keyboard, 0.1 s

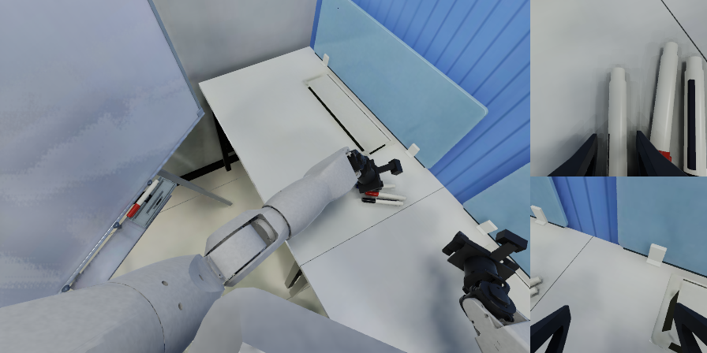R 534 661 178, 53 49 69, 79 -1 -61, 81. L 385 797 422, 66 75 4, 2 4 -100, 30. Base. Head 22 60. Camera 817, 0 87 49, 100 0 0

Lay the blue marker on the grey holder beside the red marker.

L> d4 q1
